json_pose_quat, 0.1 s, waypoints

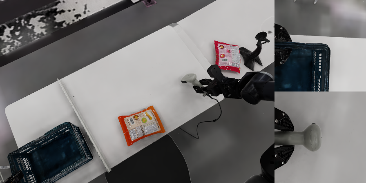R 358 -476 64, 53 13 -84, 23 -97 -1, 31. L 443 510 151, 38 -6 -92, -4 -100 5, 13. Camera 225 17 1068, 27 -17 -95, -54 -84 0
{"right": {"position": [0.358, -0.476, 0.064], "rotation": [0.036, -0.953, -0.108, -0.281], "gripper": 0.031}, "left": {"position": [0.443, 0.510, 0.151], "rotation": [0.026, 0.980, -0.014, 0.195], "gripper": 0.013}}

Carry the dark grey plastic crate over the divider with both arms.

{"right": {"position": [0.354, -0.481, 0.044], "rotation": [0.035, -0.954, -0.108, -0.278], "gripper": 0.022}, "left": {"rotation": [0.021, 0.981, -0.009, 0.193], "gripper": 0.000}}
